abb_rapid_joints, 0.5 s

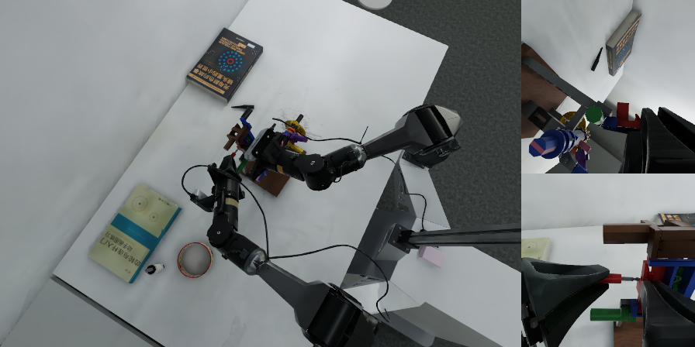R joints 50 125 -111 -59 53 82, 479 38 202, 84 -6 -53, -7 -100 0, 4. L joints -3 116 -85 -83 49 -12, 502 95 196, 48 -78 -40, 56 -7 83, 9. Camera 321 237 876, 13 -22 -97, -87 -49 0
T_ROB_R: MoveAbsJ [50.0,125.2,-110.5,-59.2,53.3,81.5], vmax, fine, tool0;
T_ROB_R: g_MoveTo 3.6;
T_ROB_L: MoveAbsJ [-2.8,115.9,-84.8,-82.6,48.7,-12.0], vmax, fine, tool0;
T_ROB_L: g_MoveTo 9.1;

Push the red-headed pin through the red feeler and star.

T_ROB_R: MoveAbsJ [50.2,125.2,-110.6,-59.4,53.6,81.8], vmax, fine, tool0;
T_ROB_R: g_MoveTo 0.0;
T_ROB_L: MoveAbsJ [-3.1,115.7,-84.5,-83.2,48.4,-11.8], vmax, fine, tool0;
T_ROB_L: g_MoveTo 0.0;
